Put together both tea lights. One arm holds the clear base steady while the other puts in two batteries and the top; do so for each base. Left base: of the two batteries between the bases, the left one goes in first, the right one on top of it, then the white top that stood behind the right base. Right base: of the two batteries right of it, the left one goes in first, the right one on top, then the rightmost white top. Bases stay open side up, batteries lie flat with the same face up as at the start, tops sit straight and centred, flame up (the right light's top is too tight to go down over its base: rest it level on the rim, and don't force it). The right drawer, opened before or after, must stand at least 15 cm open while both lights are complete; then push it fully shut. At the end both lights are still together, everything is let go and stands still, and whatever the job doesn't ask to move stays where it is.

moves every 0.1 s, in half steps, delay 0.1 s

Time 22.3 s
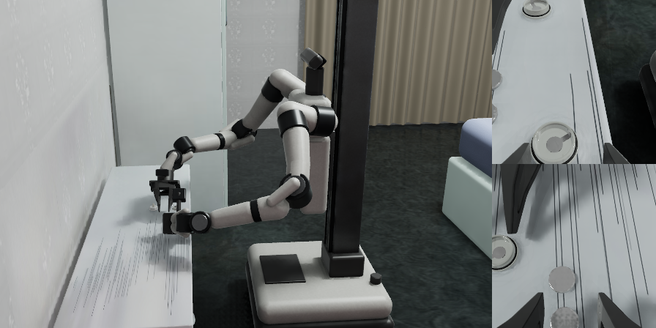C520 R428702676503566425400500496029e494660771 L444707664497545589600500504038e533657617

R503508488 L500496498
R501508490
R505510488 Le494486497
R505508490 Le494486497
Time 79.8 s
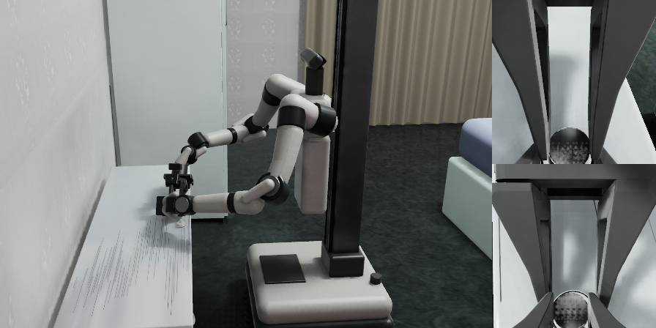C520 R435705700496566425400499504018e507660792 L435709702504545589600501495028e517662632

R498496500
R500496500
R500496500
R500496500
R500496500
R500496500
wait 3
R498498500500500500505
R498498500500500500505
R500496500
hold
hold
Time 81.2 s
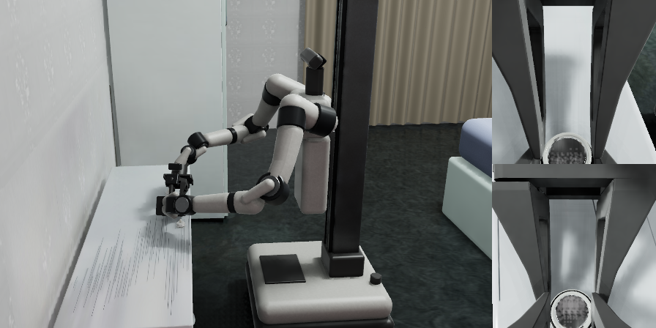C520 R435705700496566425400499504022e507660792 L435709702504545589600501495028e517662632

hold
R499476516
R499456532
R493458558
R489476573
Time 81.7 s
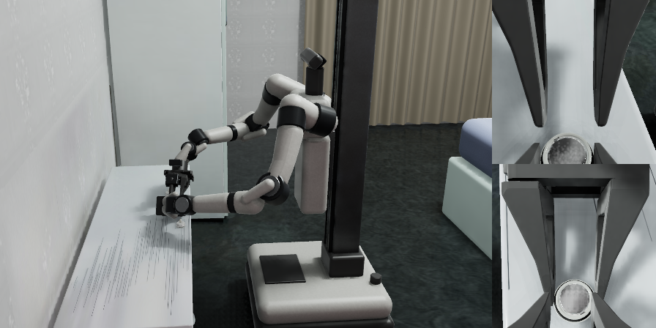C520 R435701704497566425400499504022e507658795 L435709702504545589600501495028e517662632

R494492570
R498500570
R498502570
R493504576
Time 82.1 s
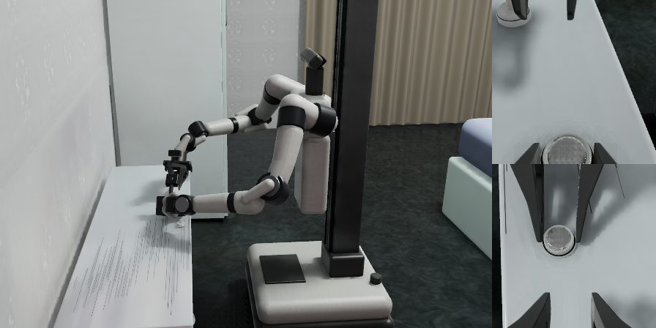C520 R433698717496566425400498504022e510653801 L435709702504545589600501495028e517662632

R495504574
R493506578
R493506572
R494506564
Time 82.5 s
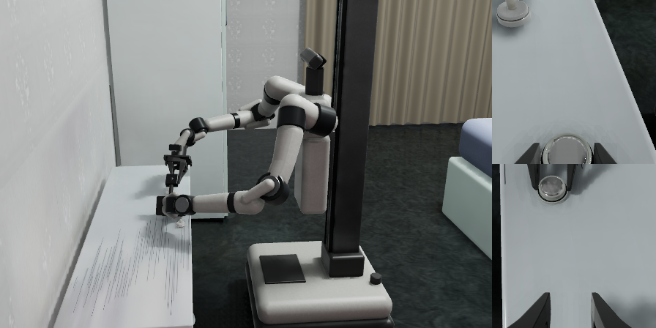C520 R431698731496566425400498503022e514649806 L435709702504545589600501495028e517662632

R497504552
R498504542
R495510516
R492516495
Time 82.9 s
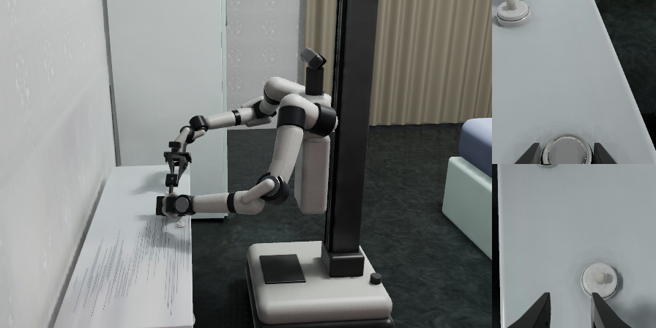C520 R430698740496567426400498504022e515648808 L435709702504545589600501495028e517662632

R491516485
R495510486
R495506489
R493506491
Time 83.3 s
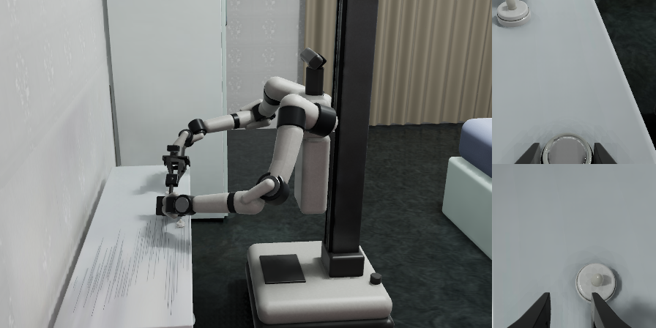C520 R428701738496566425400499504022e514650806 L435709702504545589600501495028e517662632

R493508489
R497506490
R497504492
R497504494
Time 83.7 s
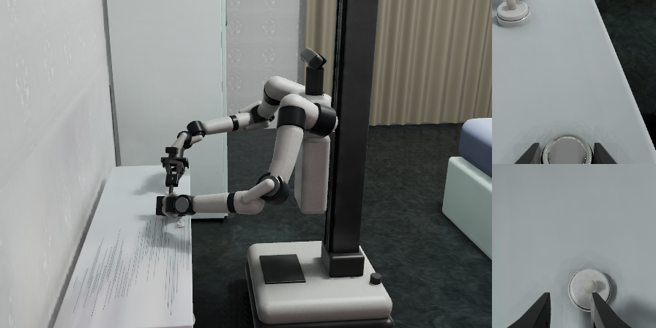C520 R427703737496566425400499504022e513652805 L435709702504545589600501495028e517662632

R498504496
hold
hold
hold
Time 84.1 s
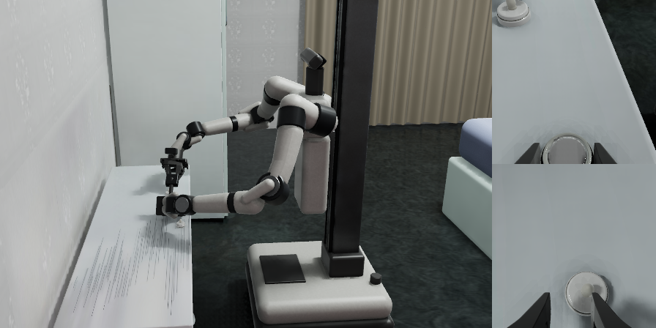C520 R427703736496566425400499504022e513652804 L435709702504545589600501495028e517662632

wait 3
R495502493
R491506489
R491508487
R493506487
R495502493
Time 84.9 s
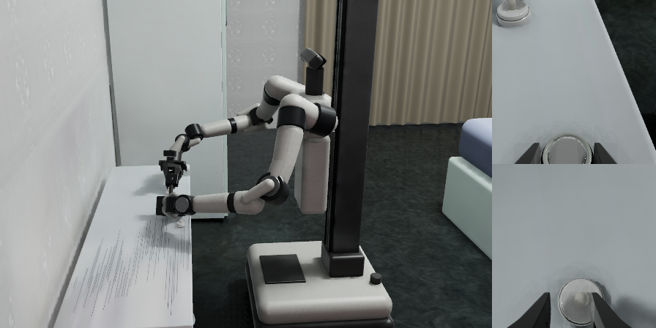C520 R426705735496566425400499504022e511654802 L435709702504545589600501495028e517662632

R495502493
R493504493
R493504491
R497500492
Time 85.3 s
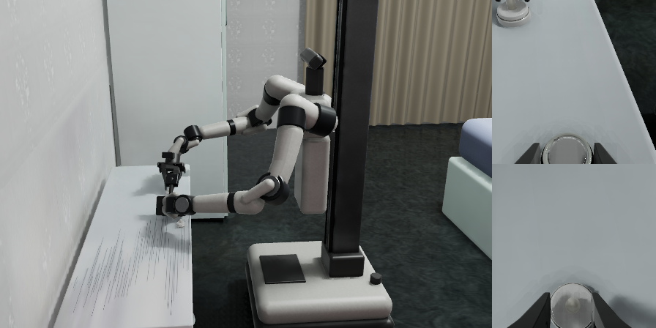C520 R424707734496566425400499504022e510654801 L435709702504545589600501495028e517662632

R498496498
R500498502500502500484
R500498502500502500484
R500498502500502500493
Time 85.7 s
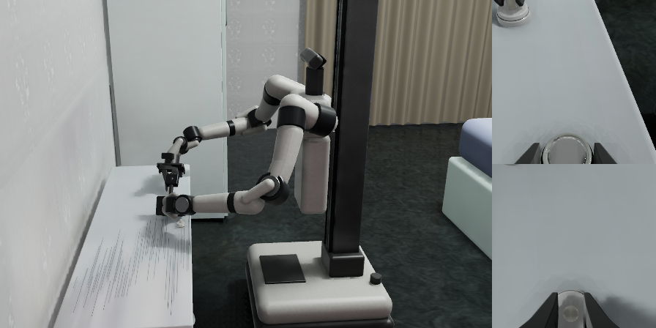C520 R424707733496566425400499504010e510655800 L435709702504545589600501495028e517662632

hold
hold
hold
hold
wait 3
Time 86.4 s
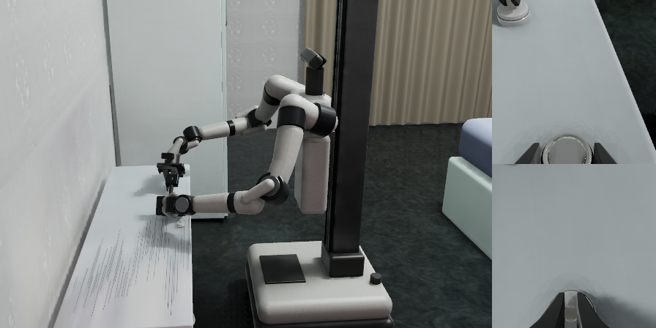C520 R424707733496566425400499504006e510655800 L435709702504545589600501495028e517662632

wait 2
R502474496
R505448492
R521448468
R531458447
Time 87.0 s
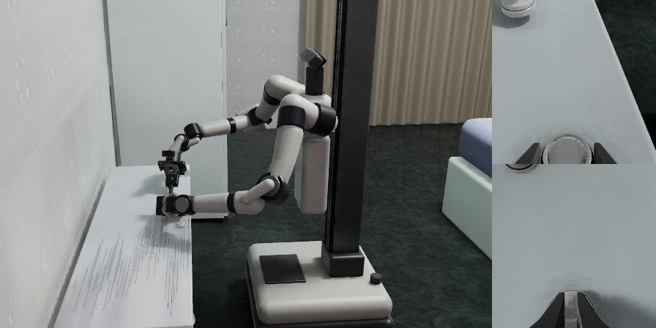C520 R426703732496567426400501505006e511653802 L435709702504545589600501495028e517662632

R535474445
R541490446
R541496446
R543498444
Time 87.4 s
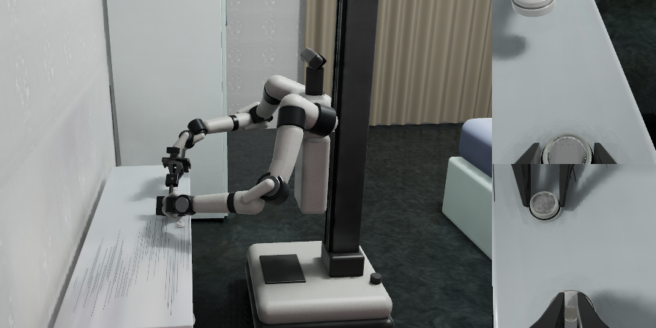C520 R432698723495567426400499506006e512652803 L435709702504545589600501495028e517662632

R539496447
R530494455
R526494462
R507500467
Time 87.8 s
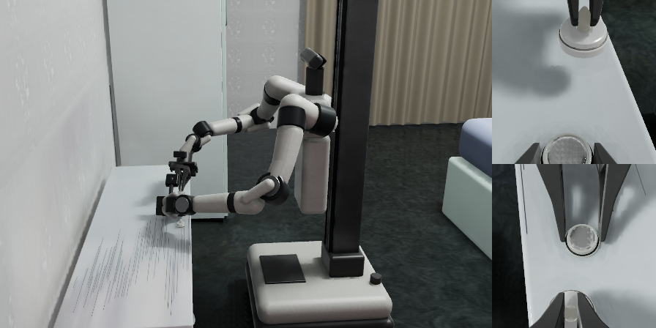C520 R438699714496567426400499505006e512653802 L435709702504545589600501495028e517662632

R497506470
R493504467
R490502479
R490496481 L500498500500500500514
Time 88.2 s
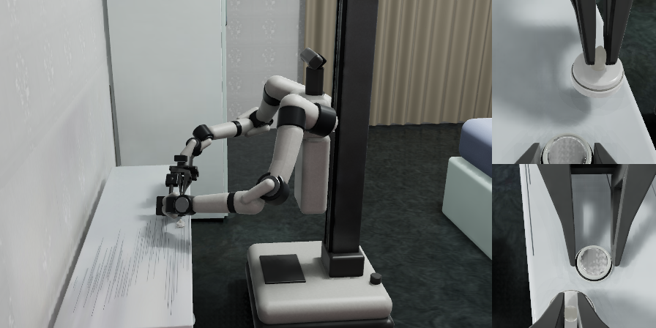C520 R439701709497567425400500505006e511656800 L435709702504545589600501495028e517662632

R492498481 L500498500500500500514
R492500481 L502496500500500500511
R494500481 L502496500
R494498481 L502496502
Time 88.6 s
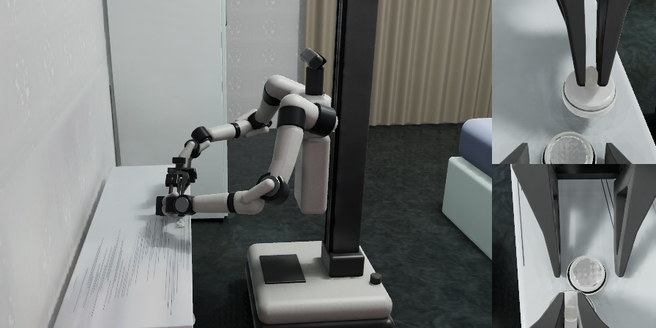C520 R438702707496567425400500505006e510657798 L435709702504545589600501496040e517662632

R495496487 L502496502
R497494492 L502496502
R497494494
R497494494
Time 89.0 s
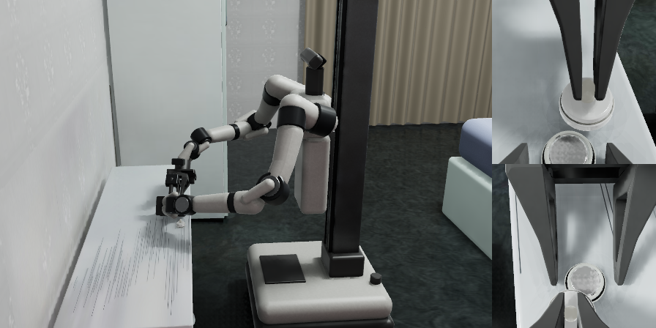C520 R438702706496566425400500505006e509658796 L435709702504545589600501496041e517662632

R497492494
R498492496
R500496498
hold
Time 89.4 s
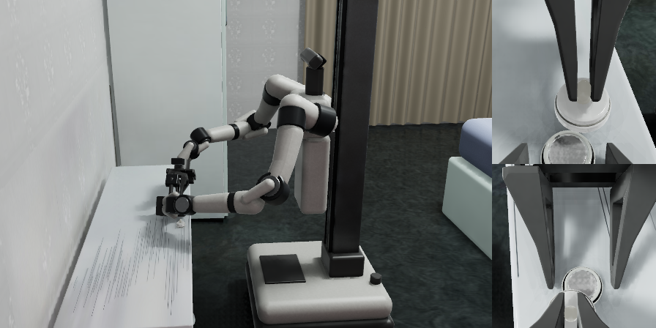C520 R437702705496566425400500505006e509658796 L435709702504545589600500496041e517662632

hold
R497500490
R494504483
R494502481
R493500485
R493500489
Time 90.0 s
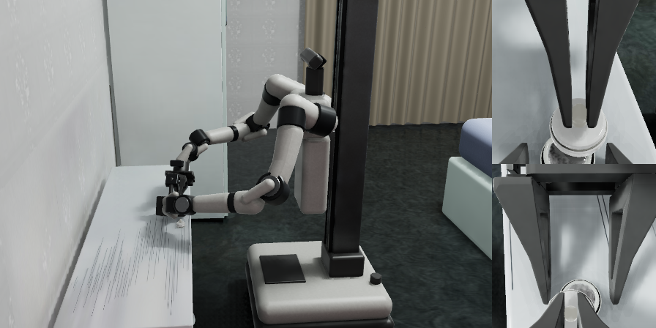C520 R436703702496566425400500504006e508659794 L435709702504545589600500496041e517662632

R495500489
R495502489
R495502487
R495500491
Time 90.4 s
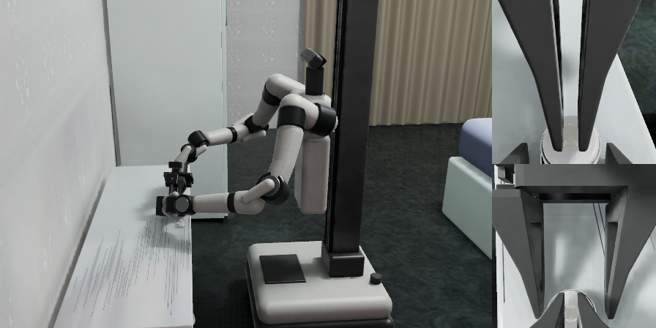C520 R435704700496566425400499504006e507660792 L435709702504545589600500496041e517662632

R496498498
R498498502
hold
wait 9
R500492500 L500498500500500500487
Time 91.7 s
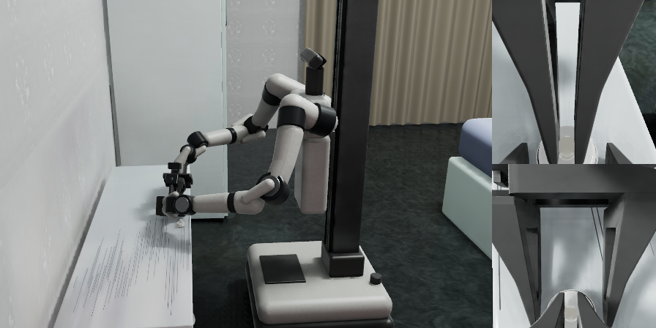C520 R435704699496566425400499504006e506660791 L435709702504545589600500496041e517662632

R500488500 L500500500500500500487
R500490500 L498498500500500500492
R498492500 L496498498
R498482500 L496498498
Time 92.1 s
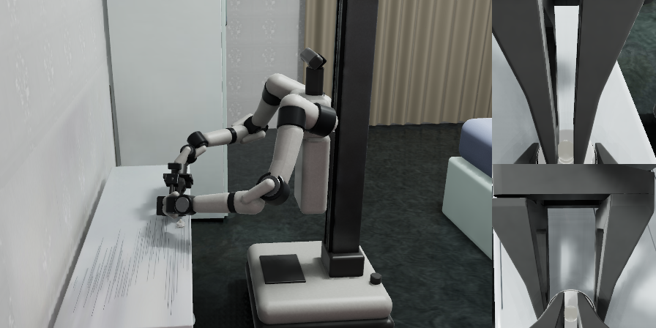C520 R435704699497566425400500505006e506660791 L435709702504545589600500495029e518662632

R498472500 L496498498
R496464500 L496498496
R496456496 L497500492
R497460494 L497502490
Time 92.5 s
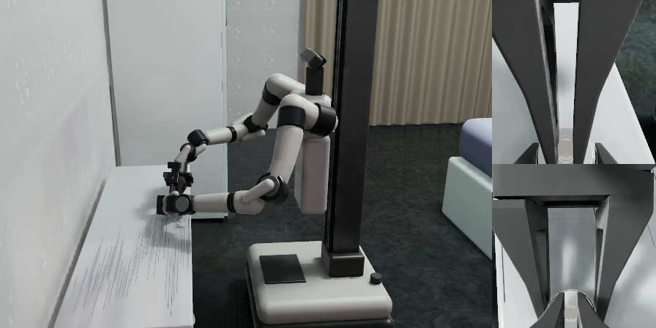C520 R435703700497568427400501506006e506659792 L435709703505544590600501494029e517663633

R497468492 L499502492
R499482514 L498498496500500500513
R501488528 L498498496500500500513
R501490534 L500498498500500500509
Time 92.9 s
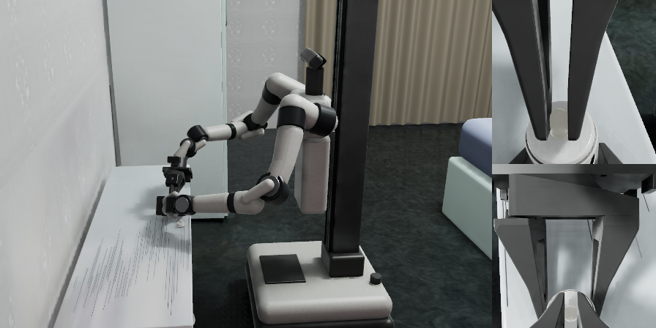C520 R434698701495567426400499505006e506657793 L435709702504545589600500495036e517663633

R508498527 L502496500
R512498517 L502496500
R509496515 L502496502
R507496513 L504496502
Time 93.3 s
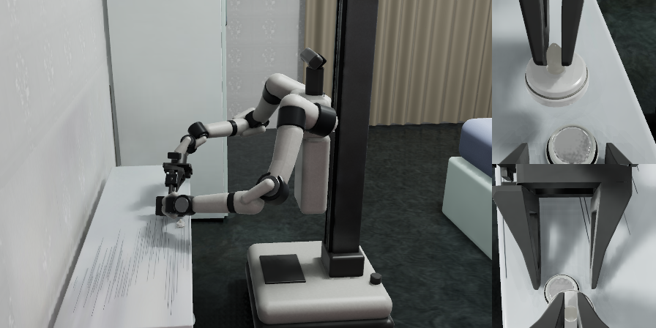C520 R434697706494567426400498506006e507656796 L434709702504545589600501496040e517662633

R507498515 L502496502
R509496515 L502496502
R509498511 L502496504
R508498505 L502496504
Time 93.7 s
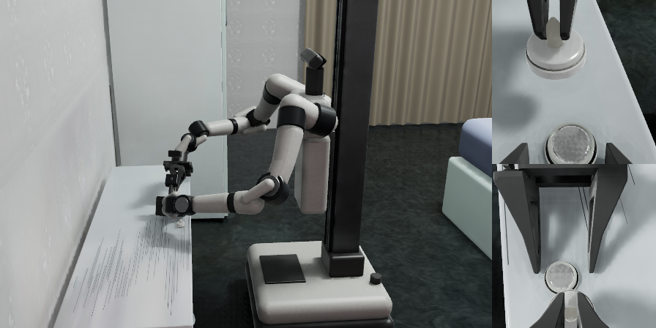C520 R434696709494567426400498506006e508655798 L435709702504545589600501495040e517662632

R508498499 L502496504
R506498499 L502496502
R506498499 L502496504
R506498499 L502496502
R504500500 L502496502
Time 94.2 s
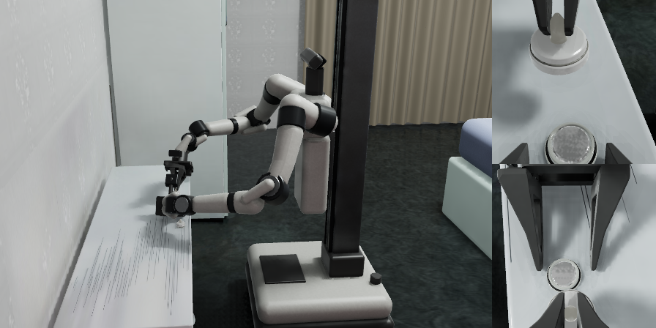C520 R434696710495567426400499506006e509654799 L435709702504545589600501495040e517662632

hold
hold
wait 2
L503498506
L505498511
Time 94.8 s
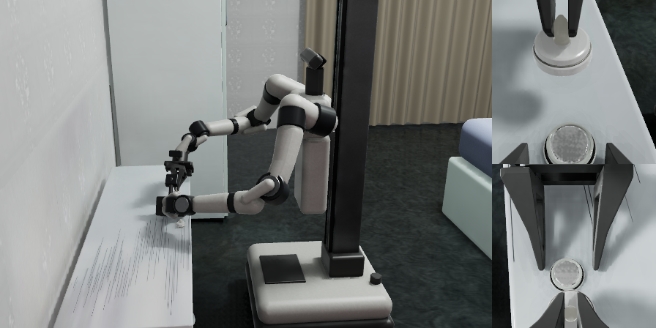C520 R435696710496567426400499505006e509655799 L435709702504545589600500495040e517662632

L503500508
L498498504
L496498502500498500483
L498498504500498500483
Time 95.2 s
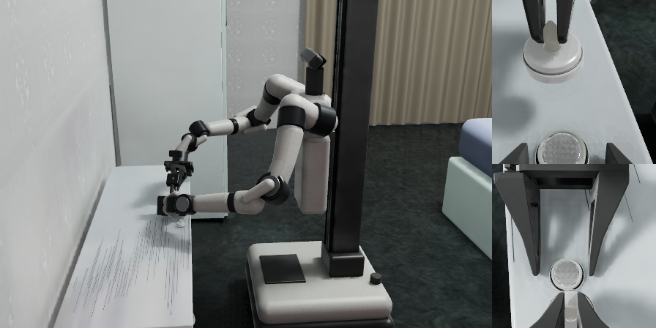C520 R435696710496567426400499505006e509655799 L436709703505545589600500495037e518662632

L498498502500498502490
hold
hold
hold
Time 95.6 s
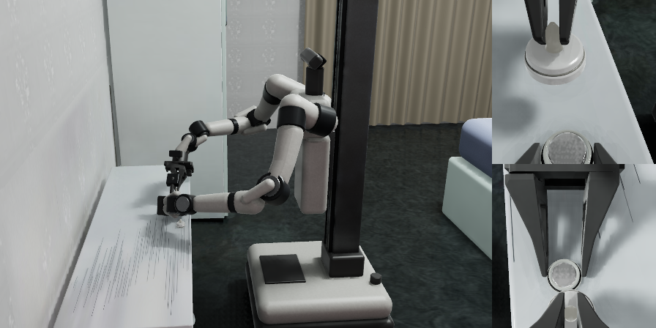C520 R435696710496567426400499505006e509655799 L436709703504545589600500495028e518662632

L498498500500500500506
hold
L498496500
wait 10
R509496507
R519494514
R526504521
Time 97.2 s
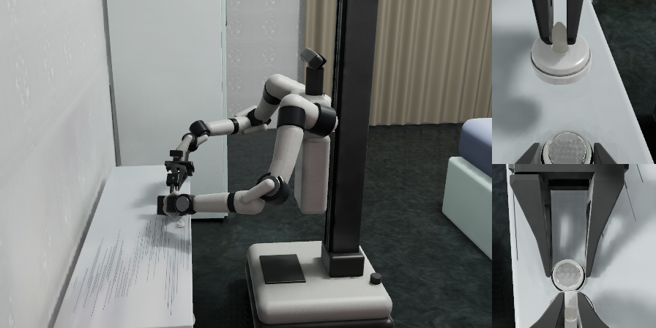C520 R436696710496567425400500505006e510654800 L436709703504545589600500495028e518663632

R528516523
R517516516
R500512496
R488506481
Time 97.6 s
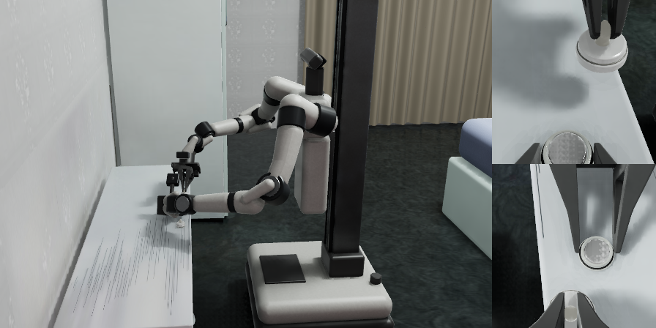C520 R441699714498567426400501504006e513654803 L436709703504545589600500495028e518663632

R486504473
R488506479
R488502483 L500498500500500500514
R487502487 L500496500500500500514
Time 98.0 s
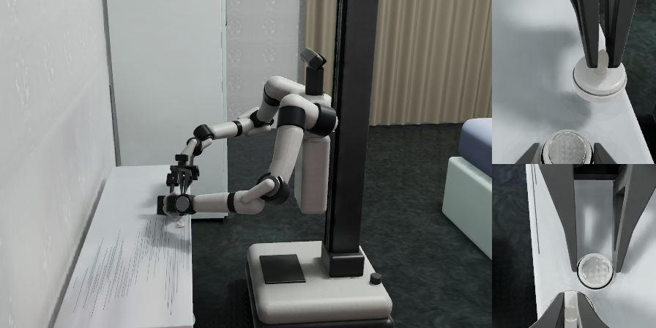C520 R440700709498566425400500503006e512656800 L436709703505545589600500495031e518662632

R489504487 L500496500500500500511
R489504487 L500494500
R489504487 L498494500
R491500491 L498494500
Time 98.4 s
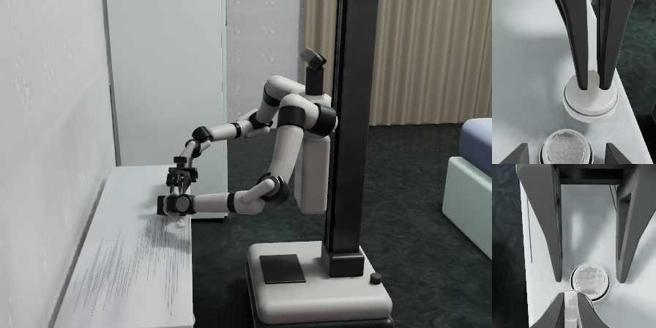C520 R439702707498566425400500504006e511657798 L436709703505545589600500495040e518662632

R492498495 L500496502
R494498499 L500496502
R494498499 L500496500
R494496497 L500494500
R494498497 L500496502
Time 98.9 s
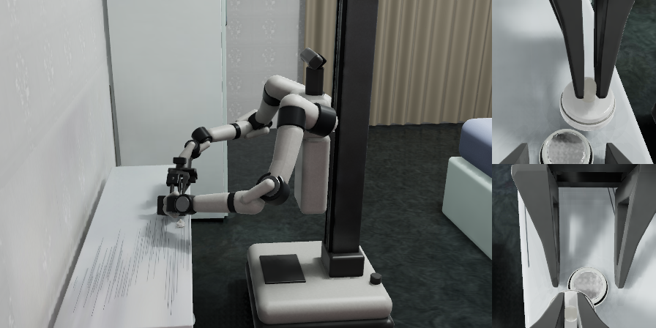C520 R439702707497566425400500504006e510658798 L436709703505545589600500495040e518662632

R496496498
hold
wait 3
R495502491
R493504485
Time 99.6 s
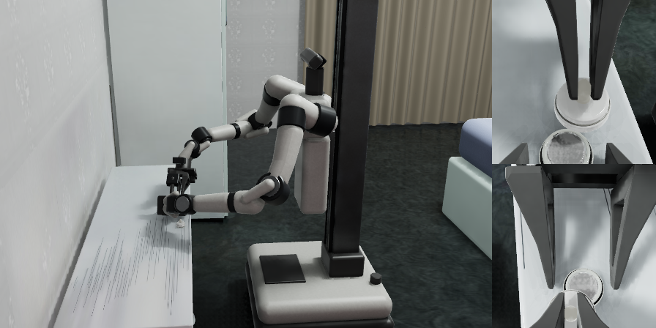C520 R438702706496566425400499504006e510658797 L436709703505545589600500495040e518662632

R494502481
R494500483
R493500489
R495500489
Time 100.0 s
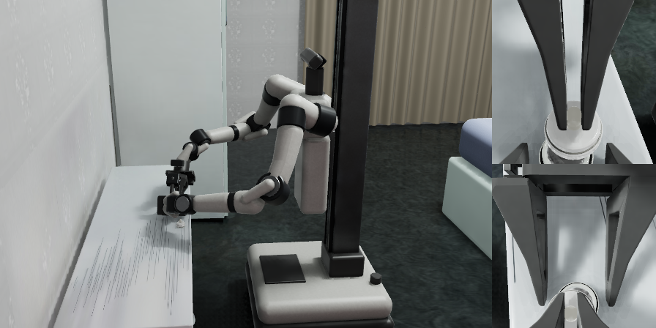C520 R437703703496566425400499504006e508659794 L436709703505545589600500495040e518662632

R495502489
R495502487
R497498492
R498496496
